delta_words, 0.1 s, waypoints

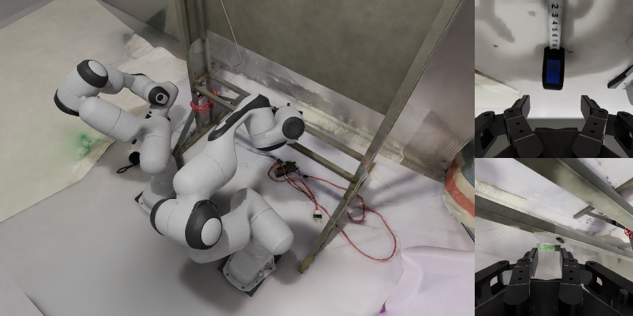R 177 976 917, 3 62 79, -100 -1 4, 28. L -469 1290 991, -51 57 -64, 78 -1 -63, 64. Camera 1383, 0 82 58, 100 0 0

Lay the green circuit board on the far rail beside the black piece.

R right 28 down 13 away 8 tipnear 1 close 10 L right 0 tipaway 0 open 1
